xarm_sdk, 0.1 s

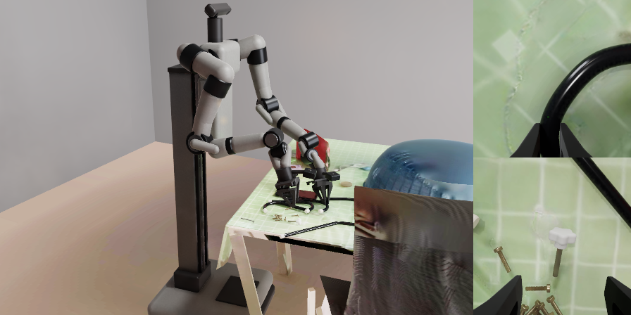R 416 -219 89, 34 1 -94, 4 -100 0, 49. L 503 -35 19, 33 -34 -88, -73 -69 0, 12. Base. Camera 741 -1722 813, -32 88 -34, 94 34 0
right.set_servo_cartesian([416.0, -219.4, 88.5, 179.9, -19.9, 2.3])
right.set_gripper_position(466)
left.set_servo_cartesian([503.0, -34.5, 18.7, -179.9, -28.2, -46.7])
left.set_gripper_position(109)
base.move(0.0, 0.0, 0.0)

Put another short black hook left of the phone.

right.set_servo_cartesian([416.1, -219.4, 88.6, 180.0, -20.0, 2.2])
right.set_gripper_position(480)
left.set_servo_cartesian([503.1, -34.5, 18.7, -179.9, -28.1, -46.7])
left.set_gripper_position(0)
